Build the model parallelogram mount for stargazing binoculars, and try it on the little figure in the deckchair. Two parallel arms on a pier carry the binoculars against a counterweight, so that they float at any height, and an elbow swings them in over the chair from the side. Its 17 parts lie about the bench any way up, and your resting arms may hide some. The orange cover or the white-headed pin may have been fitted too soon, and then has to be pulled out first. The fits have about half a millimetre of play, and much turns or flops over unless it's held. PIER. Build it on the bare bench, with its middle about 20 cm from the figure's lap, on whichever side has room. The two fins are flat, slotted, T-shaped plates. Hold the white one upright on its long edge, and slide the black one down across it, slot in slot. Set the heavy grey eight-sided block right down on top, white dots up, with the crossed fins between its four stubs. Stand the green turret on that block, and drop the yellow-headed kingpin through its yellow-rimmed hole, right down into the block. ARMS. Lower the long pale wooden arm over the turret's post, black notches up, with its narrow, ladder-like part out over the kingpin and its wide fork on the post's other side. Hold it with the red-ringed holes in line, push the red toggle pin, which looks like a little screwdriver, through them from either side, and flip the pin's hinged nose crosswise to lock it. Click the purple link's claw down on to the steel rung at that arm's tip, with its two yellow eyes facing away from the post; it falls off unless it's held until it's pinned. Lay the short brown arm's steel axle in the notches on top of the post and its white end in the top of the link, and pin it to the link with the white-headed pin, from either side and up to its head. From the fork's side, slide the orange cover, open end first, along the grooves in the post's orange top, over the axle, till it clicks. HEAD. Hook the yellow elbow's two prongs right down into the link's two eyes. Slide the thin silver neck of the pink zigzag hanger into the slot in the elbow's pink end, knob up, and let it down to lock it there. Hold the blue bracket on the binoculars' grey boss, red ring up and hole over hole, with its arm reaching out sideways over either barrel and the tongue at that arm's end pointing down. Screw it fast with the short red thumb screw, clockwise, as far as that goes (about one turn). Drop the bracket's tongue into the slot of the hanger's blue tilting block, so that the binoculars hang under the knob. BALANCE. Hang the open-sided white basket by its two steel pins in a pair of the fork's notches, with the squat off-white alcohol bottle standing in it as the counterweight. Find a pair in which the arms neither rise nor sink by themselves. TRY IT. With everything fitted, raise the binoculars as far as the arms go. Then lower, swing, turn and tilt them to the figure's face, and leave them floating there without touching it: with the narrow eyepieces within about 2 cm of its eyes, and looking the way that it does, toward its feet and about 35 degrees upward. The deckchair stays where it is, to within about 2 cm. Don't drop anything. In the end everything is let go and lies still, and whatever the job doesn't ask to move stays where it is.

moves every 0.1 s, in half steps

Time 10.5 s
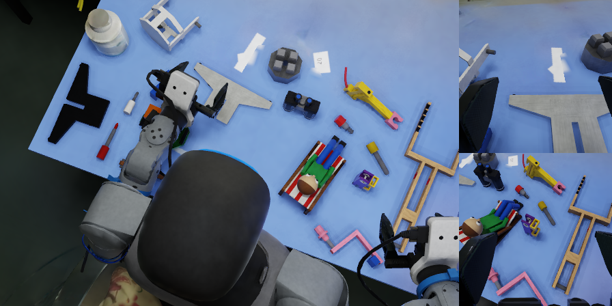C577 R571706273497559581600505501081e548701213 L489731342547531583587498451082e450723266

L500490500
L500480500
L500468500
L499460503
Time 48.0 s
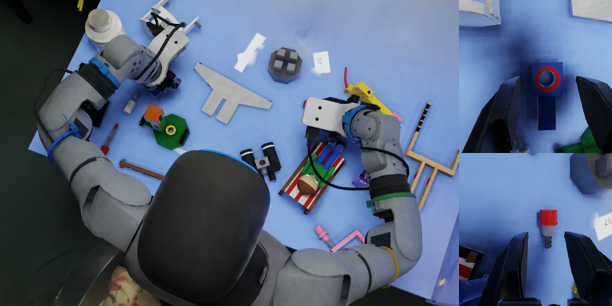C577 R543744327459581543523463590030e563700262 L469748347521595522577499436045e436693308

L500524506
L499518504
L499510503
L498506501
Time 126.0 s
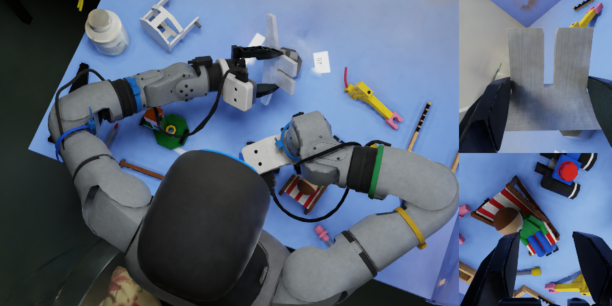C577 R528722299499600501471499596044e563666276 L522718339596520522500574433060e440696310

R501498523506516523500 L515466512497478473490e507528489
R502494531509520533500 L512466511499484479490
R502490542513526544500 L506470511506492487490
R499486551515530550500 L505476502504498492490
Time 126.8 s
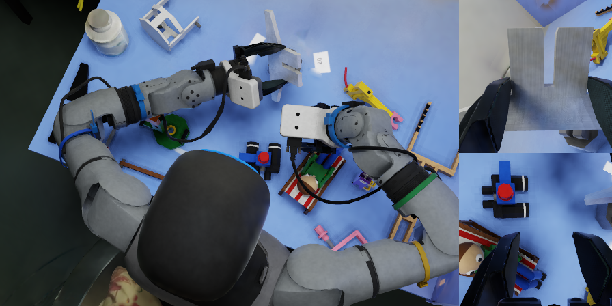C577 R530722312454586522514482597044e571675262 L524715340595512530512572432060e441699309

R500474551521536556500 L502486499504500494490
R501472546522536558500 L502490499
R503470541520536559500 L502496499
R504470537520538559500 L502498499
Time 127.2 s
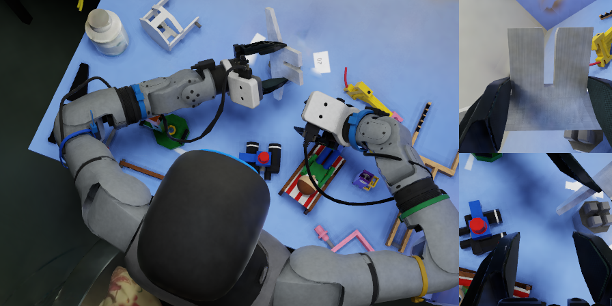C577 R531721319437565542542483589044e572681256 L524713340595510530514573433060e441699309

R502470531522538558500
R500468525522538558500
R500466519522538558500e495530468
R503466516522538558500
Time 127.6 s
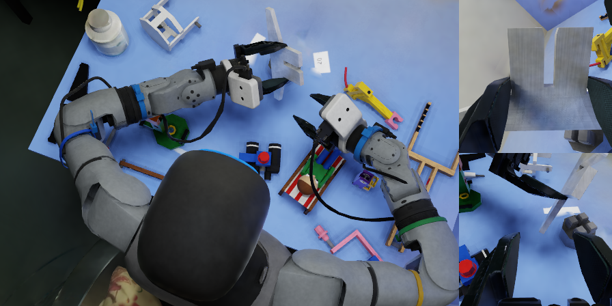C577 R532718322432537564566493574044e571688250 L525713340595509530514573433060e441699309

R503470509520536559500
R504474505518536559500
R506470504520534552500
R508472504519532549500
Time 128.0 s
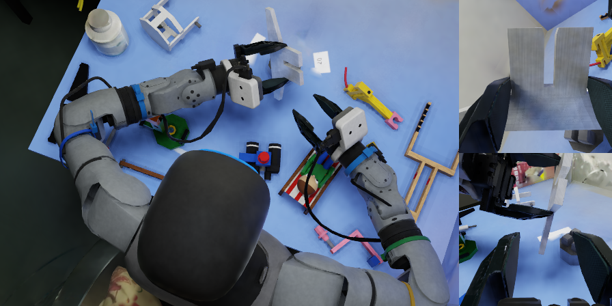C577 R532716323441510580580511558044e568695244 L525713340595510530514573433060e441699309

R507474502515526539500
R504478501512522534500
R504484499508516523500
R499486498508510518500
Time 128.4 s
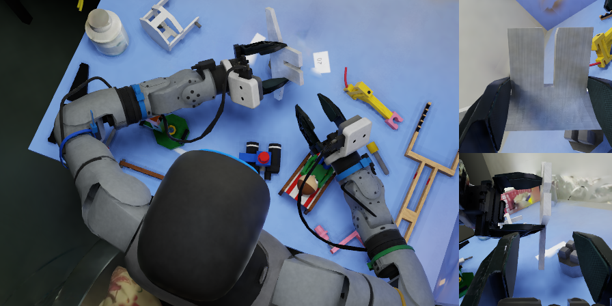C577 R534714323452496587585523548044e565700242 L525713340595510530514573433060e441699309

R497488499506504511500
R497490497503502508500
R497494497
R497494497
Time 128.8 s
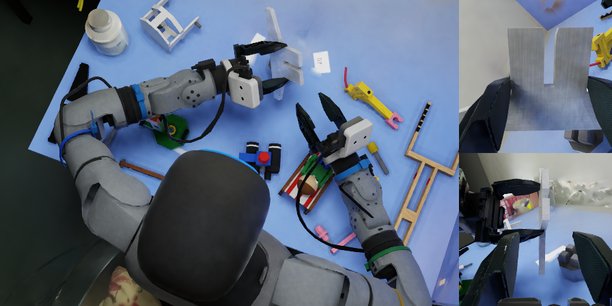C577 R534713323453494588585524547044e564701241 L525713340595510530514573433060e441699309

R497496497
R497496497
R497498497
R497498499
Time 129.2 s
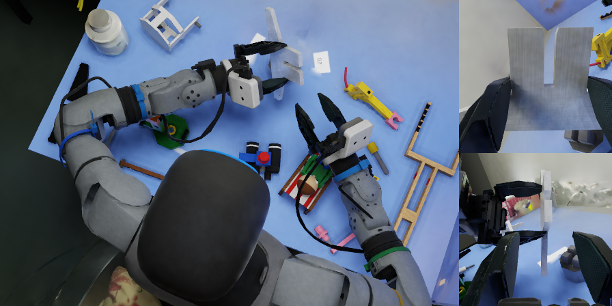C577 R533713323453493588585525547044e564701241 L525713340595510530514573433060e441699309

hold
hold
R496500508500500500480
R493500515500500500480
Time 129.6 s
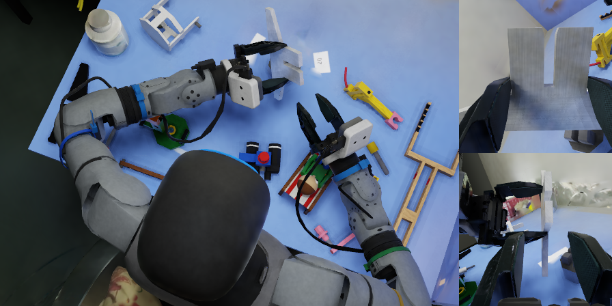C577 R533713324453492588584525547031e564701242 L525713340595510530514573433060e441699309

R489502529498500501489
R487506536
R485506537
R488506534496500501500
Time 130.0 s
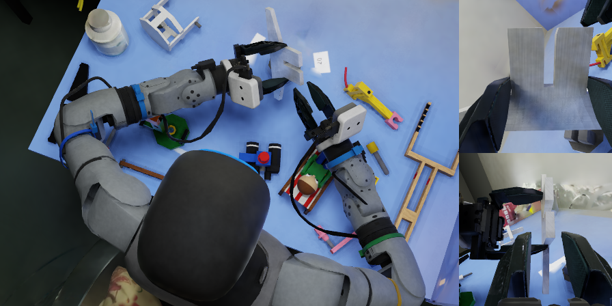C577 R530712329453492588584526548025e563703247 L525713340595510530514573433060e441699309

R488506527
R489506525
R493504517
R494504515
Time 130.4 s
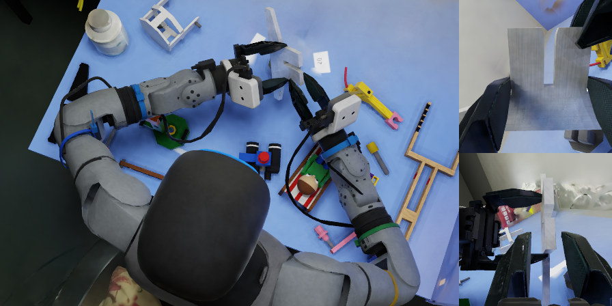C577 R529712333453492588584527547025e562704250 L525713340595510530514573433060e441699309

R496504508
R498502505
hold
hold
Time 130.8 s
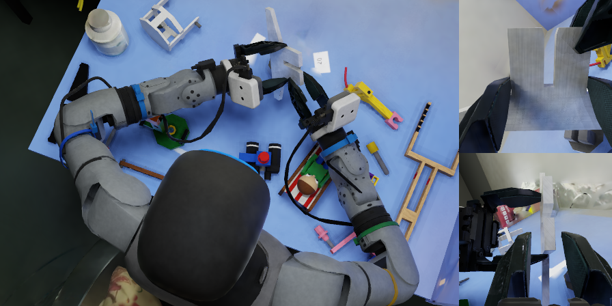C577 R529713334453493588584527547025e562704251 L525713340595510530514573433060e441699309

R499500503501500497474
R499500503501500497474
R499500503499500498488
R498500501500500500492
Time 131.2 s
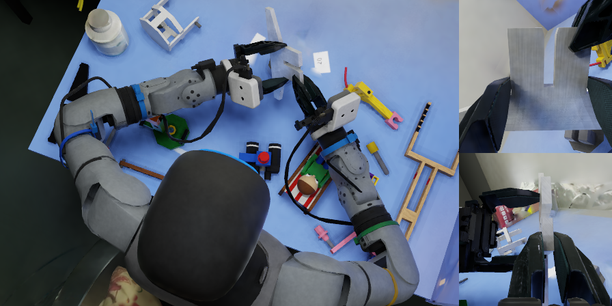C577 R529713334453493588584527547008e562704251 L525713340595510530514573433060e441699309

R498500501500500500492
R498500501500500500492
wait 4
L499500498500500500514
L499500498500500500509
L499500498500500500507
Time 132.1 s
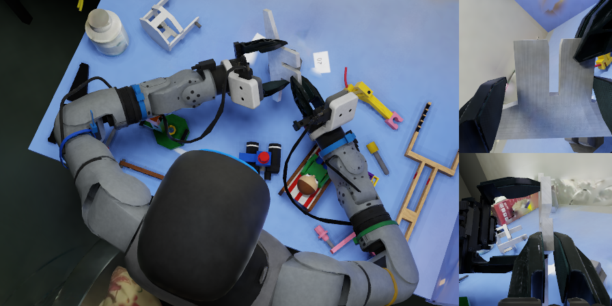C577 R528714334453495588584527547008e562704251 L525713340595509530514573433068e441699309

R502490499 L497504503
R502492499 L497504503
R502492499 L499504503
R504496501 L499504503
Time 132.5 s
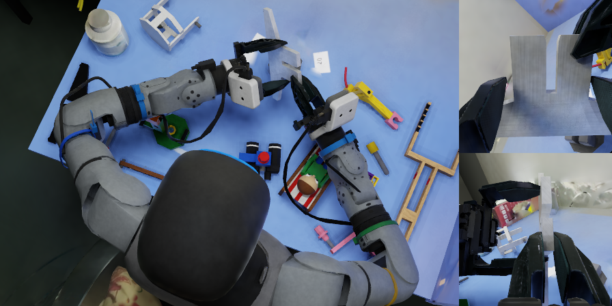C577 R528713334453493588584527547008e562704251 L525713340595509530514573433068e441699309

hold
hold
hold
hold
L490500497
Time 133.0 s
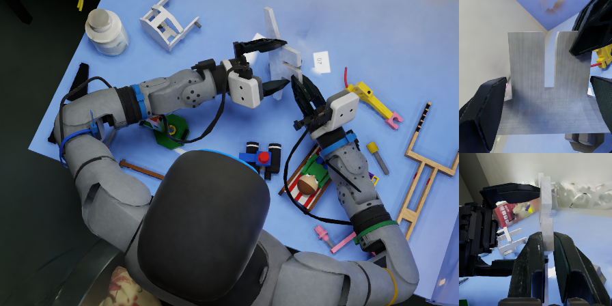C577 R528713334453493588584527547008e562704251 L524713340595509530514573433068e441699308

L481500494
L473498490
L474492486
L465490484
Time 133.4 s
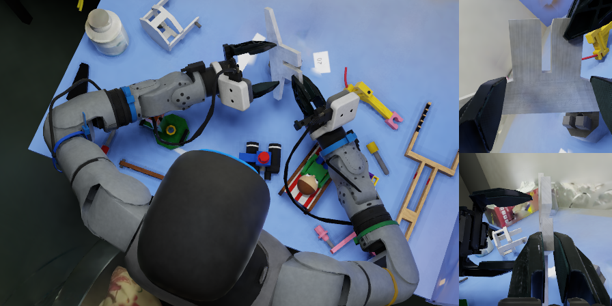C577 R529713334453493588584527547008e562704251 L519714339594511531513574434068e437697306

L457488481
L439484476495502491500
L424480471491502486500
L418478469494502487500
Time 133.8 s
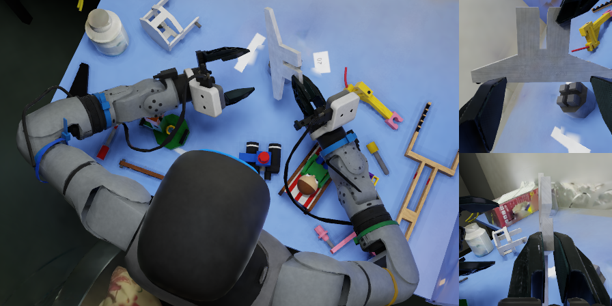C577 R529713334453493588584527547008e562704251 L507713336594510532515572432068e428691302

L419476468499502490500
L433480472502504495500
L445486475502504499500
L463490479503504503500
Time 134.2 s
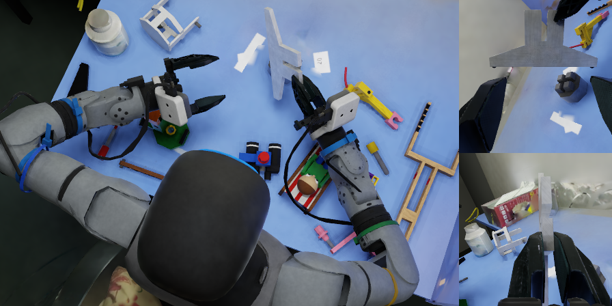C577 R529713334453493588584527547008e562704251 L495710332595509531515572433068e423683297

L471496484
L488498489
L494502494
L497502497
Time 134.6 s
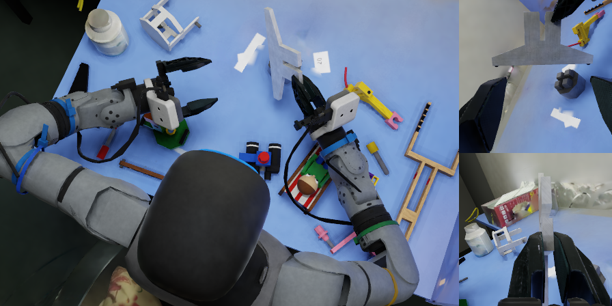C577 R529713334453493588584527547008e562704251 L493709330595509530514573434068e422680296

L497504499
L497504499
L497504499
L497504499
hold
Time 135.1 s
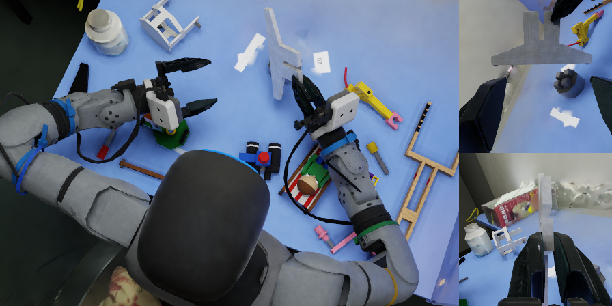C577 R529713334453493588584527547008e562704251 L493710330595509530514573433068e422680295

hold
hold
R496502499499496496492
R492506501497490491492
R484512501494480481492
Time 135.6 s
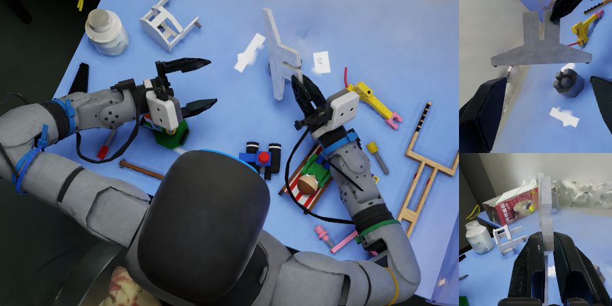C577 R528713334450495587583524550008e563703252 L493710330595509530514573433068e422680295

R477518501490474476492
R473526501485466467492
R469532502482460460492
R469536502480456454492
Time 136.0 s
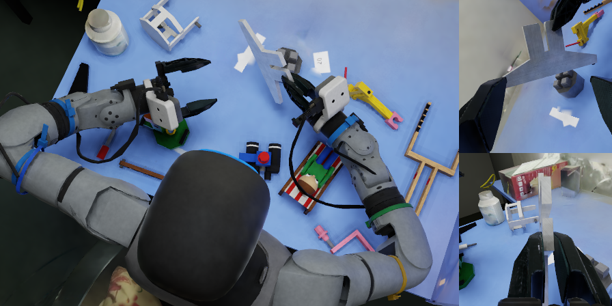C577 R523715335433512574574512566008e565698258 L493710330595509530514573433068e422680295

R470540500478454455492
R474540498477456453492
R477540500477456453492
R477540500479456452492
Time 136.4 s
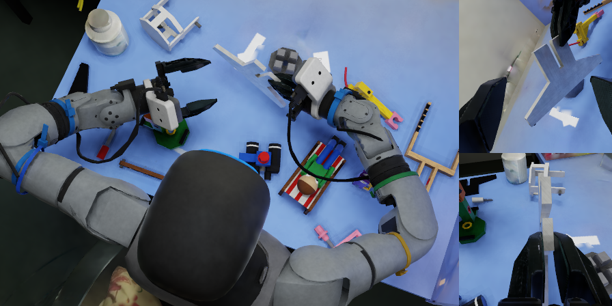C577 R517720335422539549554501584008e564691269 L493710330595509530514573433068e422680295

R477542501479456452492
R484542501481462456492
R486540503481466458492
R492536503483472463492
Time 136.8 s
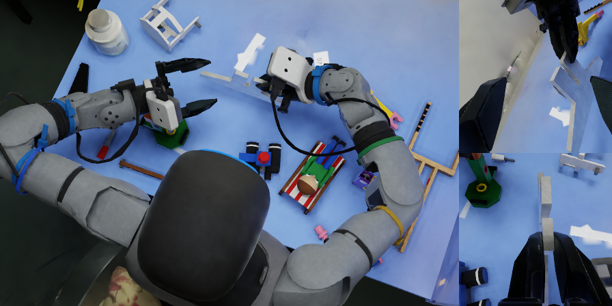C577 R512725335425561524530499595008e558686280 L493710330595509530514573433068e422680295

R495532504487476468492
R504534505492486477492
R506536506497494486492
R509532508499500492492
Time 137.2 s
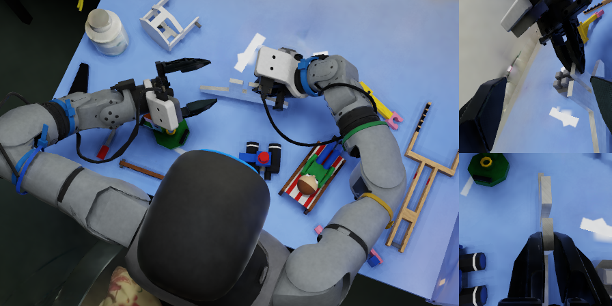C577 R511731334430570514520501598008e553686285 L493710330595509530514573433068e422680295

R506526506
R506516506
R504506505
R504500505
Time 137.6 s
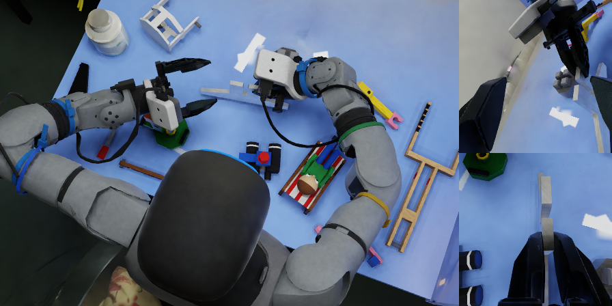C577 R511733335431571514520501598008e552687285 L493710330595509530514573433068e422680295

R504500505
R506500504
R506500504
R504500505
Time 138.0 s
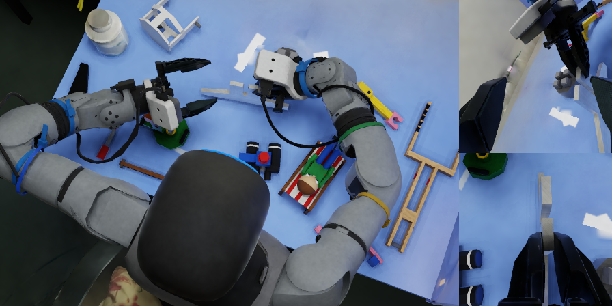C577 R512734334431571513520501598008e552687285 L493710330595509530514573433068e422680295

R504498505
R501498504
hold
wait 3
L489502506498498507500
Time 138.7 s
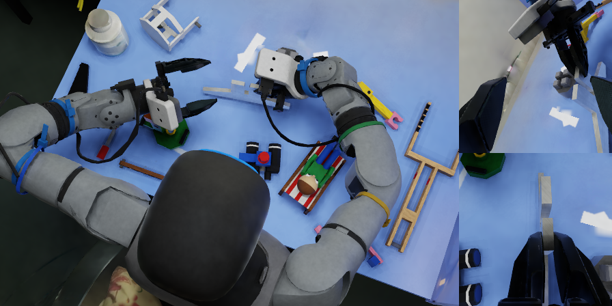C577 R512734335432572514521501598008e552687285 L492710330595510530514573433068e422679295

L480506509496496514500
L460512518491494530500
L446516523486494541500
L427522533482490553500
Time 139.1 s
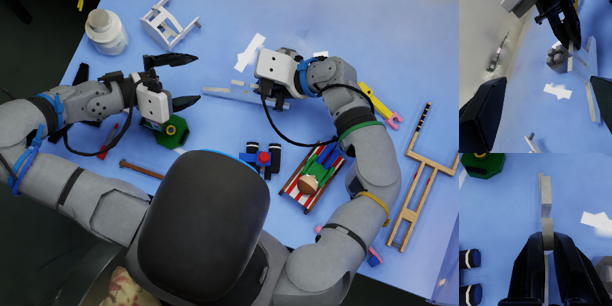C577 R512734335432572514521501598008e552687285 L485712333590530531501571429068e422671294

L418524539480486560500
L406528541478484567500
L403528537478484567500
L402530529478484567500
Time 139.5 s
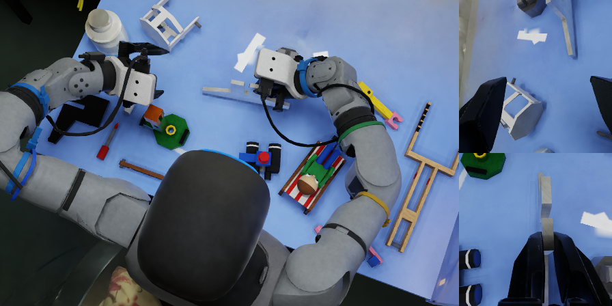C577 R512734335432572514521501598008e552687285 L469717337569566530481556420068e423662291

L400536524481484568500
L398542512482484572500
L394546505483486574500
L391552491481486574500
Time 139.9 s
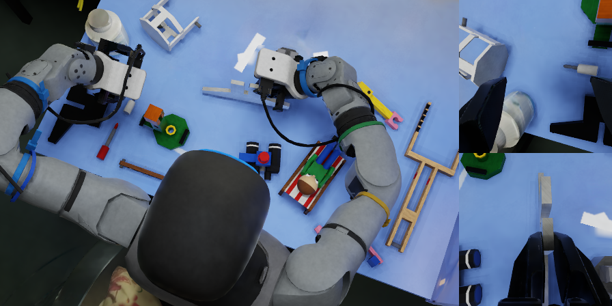C577 R512734335432572514521501598008e552687285 L453725337534591523469534411068e424660291

L395554483482486572500
L402554481483486569500
L407550481487488566500
L420538489491490554500
